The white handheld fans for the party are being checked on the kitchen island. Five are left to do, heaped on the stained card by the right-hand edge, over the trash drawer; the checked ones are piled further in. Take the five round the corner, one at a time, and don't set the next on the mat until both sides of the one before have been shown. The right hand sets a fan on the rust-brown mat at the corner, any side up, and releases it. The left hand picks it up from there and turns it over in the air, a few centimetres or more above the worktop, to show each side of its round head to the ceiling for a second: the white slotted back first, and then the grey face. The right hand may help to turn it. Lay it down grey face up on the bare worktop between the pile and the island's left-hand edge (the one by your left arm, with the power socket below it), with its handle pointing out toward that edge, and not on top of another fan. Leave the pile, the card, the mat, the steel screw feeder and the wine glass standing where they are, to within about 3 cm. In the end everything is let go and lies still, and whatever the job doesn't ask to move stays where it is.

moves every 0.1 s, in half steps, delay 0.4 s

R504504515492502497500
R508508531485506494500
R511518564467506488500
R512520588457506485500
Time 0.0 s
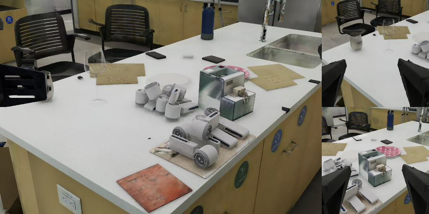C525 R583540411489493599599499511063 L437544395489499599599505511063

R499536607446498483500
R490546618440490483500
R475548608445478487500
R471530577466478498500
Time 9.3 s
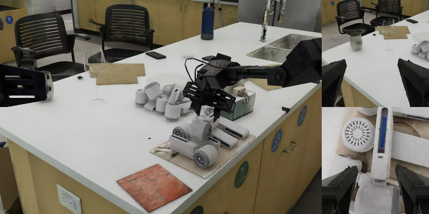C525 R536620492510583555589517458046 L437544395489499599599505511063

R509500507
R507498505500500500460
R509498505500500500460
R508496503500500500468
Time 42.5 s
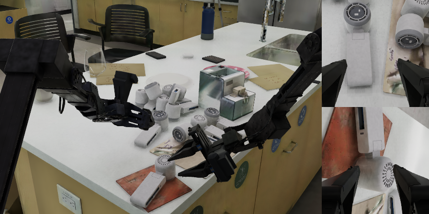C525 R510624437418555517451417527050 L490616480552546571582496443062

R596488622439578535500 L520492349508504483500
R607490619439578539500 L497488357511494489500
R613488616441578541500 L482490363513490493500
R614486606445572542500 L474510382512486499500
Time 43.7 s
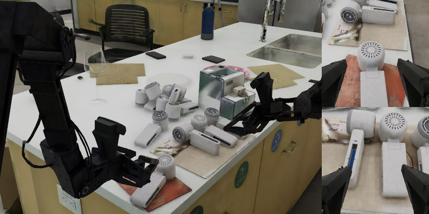C525 R553619483432545558563496577062 L492615427555522581583500444062

R494496515 L502538484492502503500
R501490512 L502538482492502503500
R505490511 L502536480492504503500
R503492508 L502536482492504503500
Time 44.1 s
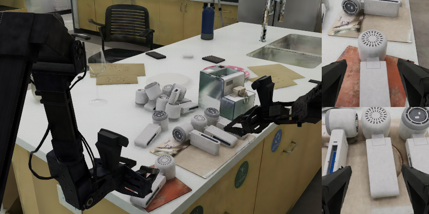C525 R553624488434545560567500574062 L492619428554522581583500445062

R503494504 L502536482492504503500
R503494504 L502536482492502503500
R502496502 L502536482492502503500
R502496502 L502536482492502503500
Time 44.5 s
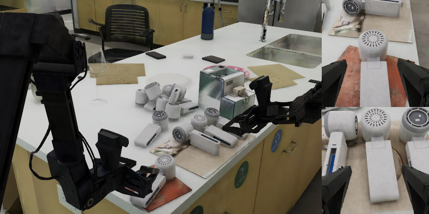C525 R552623489434545560567499574062 L492619428554522581583500445062

R502496502 L502536482492504503500
R502496502 L502536482491504505500
R502496502 L500536482492504503500
R502496502 L502536482492502503500
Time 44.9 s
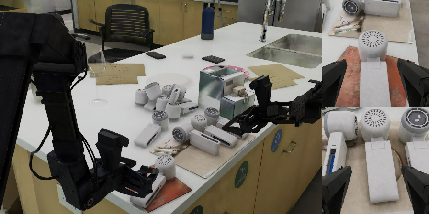C525 R552623489434544560567499574062 L492619428554522581583500445062

R502496502 L500536482492502503500
R502496502 L502536482492504503500
R502496502 L500536482492504503500
R502496502 L502536482492502503500
R502496502 L500536484492502503500
L502536482492502503500
L500536482492502503500
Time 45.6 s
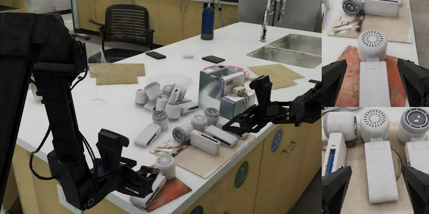C525 R552623489434544560567499574062 L493619428554522581583500444062

L500536482492504503500
R498506504 L502544482491502505500
R493512507500498500500 L502550482491502505500
R484528514498494500500 L502566482489500505500
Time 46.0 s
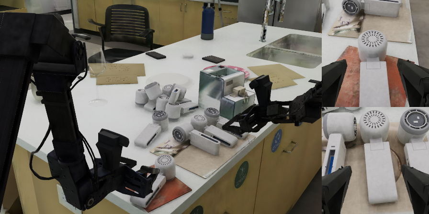C525 R552623489434544560567499574062 L493619428554522581583500445062

R476540519498492502500 L504576482489500505500
R465550522498490502500 L502588482489498505500
R457552523500490500500 L502590482489498505500
R457550523500490500500 L502588482489496505500
R459546523500490500500 L502586480489498505500
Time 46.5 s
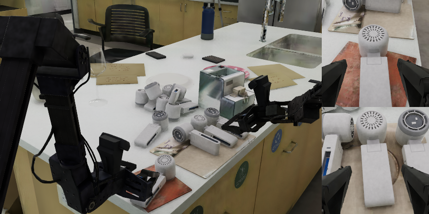C525 R552625492433544560566499575062 L493624428552524582584500446062

R470536517500492500500 L502574480489498505500
R478528512500494500500 L498564480489500505500
R483516504 L499550478491502505500
R488508501 L499540478492502503500
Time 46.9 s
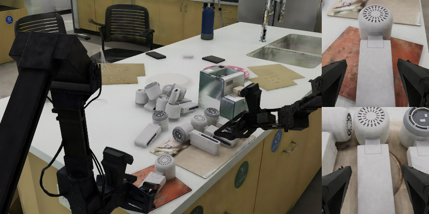C525 R546633497430544556562500578062 L493634429549525583586500449062

R490508497 L499536478492502503500
R491506495 L501536478492502503500
R491508495 L501536478492502503500
R491508495 L501536476492504503500
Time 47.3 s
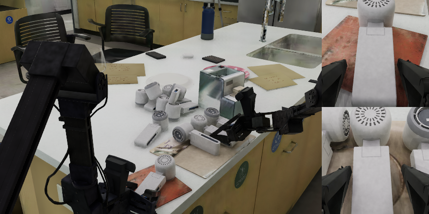C525 R544636499429543555561499579062 L493637429548526584587500450062

R491508493 L501534476492504503500
R491508493 L501534476492504503500
R491508495 L501536476492504503500
R491508495 L501536476492504503500
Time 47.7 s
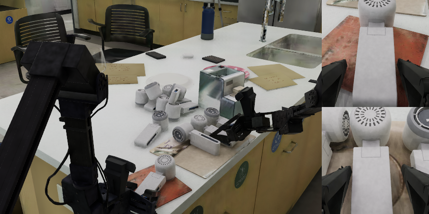C525 R544636499429543555561499579062 L493637429548526584587500450062

R491508493 L499536478492502503500
R491508493 L499534478492502503500
R491508495 L499534478492502503500
R500500500500500500500 L500500500500500500500
R500500500
L500506496
L499514490
L499518488
L500518486
R500500500500500500460 L500520484
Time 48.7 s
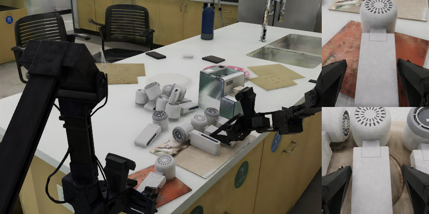C525 R544636499429543555561499579062 L493635430547524585587500451062

R500500500500500500460 L500522482
R500500500500500500460 L499526478
R500500500500500500460 L499532472494502501500
R500500502500500500460 L497534471494502503460
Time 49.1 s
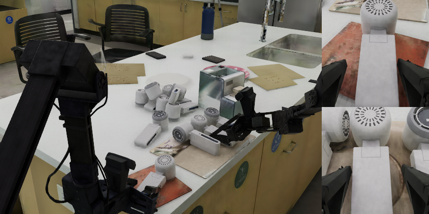C525 R544636499429543555561499580048 L493635430548524585587500451062

R500500502500500500460 L499538472492502503460
R500496500 L495540471489502505460
R500490500 L495540473489502505460
R502466496 L497540471489502505460
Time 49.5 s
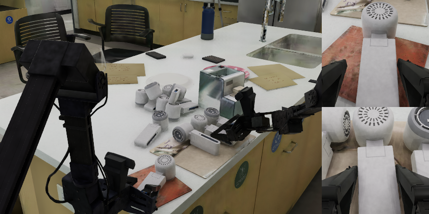C525 R544636499428543555560499580045 L493634431548521585587500451048

R503440492 L497540471489502505460
R507406493 L497540471489504505490
R508378497506502501490 L497540471489504505490
R512378499506502501490 L495536471489502505490
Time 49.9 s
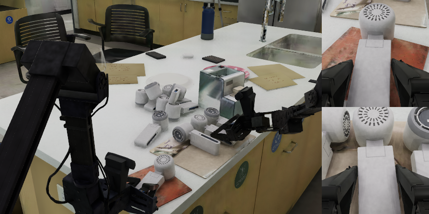C525 R544636499429544554561500580045 L493634431547521586587500452046

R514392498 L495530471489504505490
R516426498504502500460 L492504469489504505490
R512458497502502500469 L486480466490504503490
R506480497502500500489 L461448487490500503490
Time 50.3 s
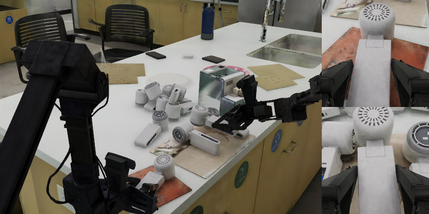C525 R544622498429544555561500580044 L493634431547521586588500452046

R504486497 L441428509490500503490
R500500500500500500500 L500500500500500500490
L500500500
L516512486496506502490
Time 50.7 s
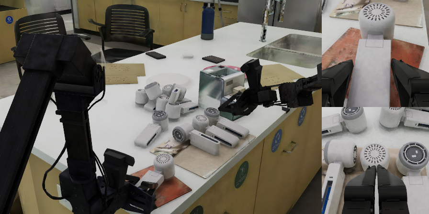C525 R545614498429543555561499579000 L492628429548524584587500450046

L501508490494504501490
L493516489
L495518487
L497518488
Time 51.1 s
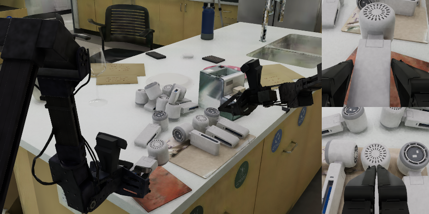C525 R545614498429543555561499579000 L490621431548522585587501451046

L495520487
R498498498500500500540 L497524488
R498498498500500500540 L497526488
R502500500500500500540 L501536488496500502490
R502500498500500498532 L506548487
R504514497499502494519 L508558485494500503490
